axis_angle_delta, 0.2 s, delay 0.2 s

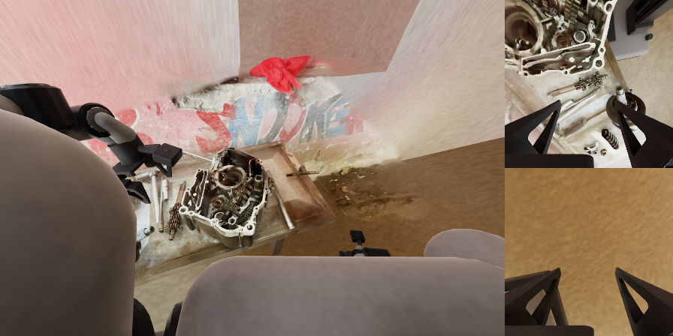R 290 -358 -269, 24 -20 -95, -14 -98 17, 89. L 339 297 166, -13 -21 -97, -98 20 9, 89. Base. Camera 65 60 516, 69 0 -72, 0 -100 0

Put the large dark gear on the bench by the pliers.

right position: 0.0 0.0 0.0
left position: -1.1 -10.3 -0.2; rotation: -0.09 0.24 -0.97 8.7; gripper: 9.0
base: 0.0 0.0 0.0
